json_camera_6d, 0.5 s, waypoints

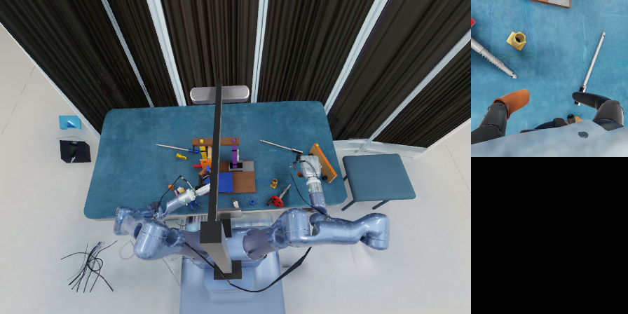R 297 46 1180, -29 10 95, -5 -99 9, 50, tips 1 95 120, -9 137 137, -13 79 74, -29 85 66, -47 88 59. L -132 56 1203, -4 -89 46, 100 -4 1, 15, tips -3 104 108, 14 121 132, 23 76 91, 36 82 76, 55 87 71. Camera 1265, -1 -48 -88
{"right": {"position": [0.297, 0.046, 1.180], "rotation": [-0.956, 0.022, -0.293, -0.051, -0.994, 0.093], "gripper": 0.050, "thumb": [0.001, 0.095, 0.120], "index": [-0.009, 0.137, 0.137], "middle": [-0.013, 0.079, 0.074], "ring": [-0.029, 0.085, 0.066], "little": [-0.047, 0.088, 0.059]}, "left": {"position": [-0.132, 0.056, 1.203], "rotation": [-0.009, -0.461, -0.888, 0.999, -0.040, 0.011], "gripper": 0.015, "thumb": [-0.003, 0.104, 0.108], "index": [0.014, 0.121, 0.132], "middle": [0.023, 0.076, 0.091], "ring": [0.036, 0.082, 0.076], "little": [0.055, 0.087, 0.071]}}

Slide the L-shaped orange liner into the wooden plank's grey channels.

{"right": {"position": [0.297, 0.046, 1.180], "rotation": [-0.956, 0.022, -0.293, -0.051, -0.994, 0.093], "gripper": 0.056, "thumb": [0.001, 0.096, 0.119], "index": [-0.009, 0.136, 0.137], "middle": [-0.013, 0.079, 0.074], "ring": [-0.029, 0.085, 0.066], "little": [-0.047, 0.088, 0.059]}, "left": {"position": [-0.134, 0.057, 1.204], "rotation": [-0.009, -0.460, -0.888, 0.999, -0.035, 0.008], "gripper": 0.037, "thumb": [-0.002, 0.102, 0.113], "index": [0.014, 0.128, 0.134], "middle": [0.023, 0.076, 0.091], "ring": [0.036, 0.082, 0.076], "little": [0.055, 0.087, 0.071]}}
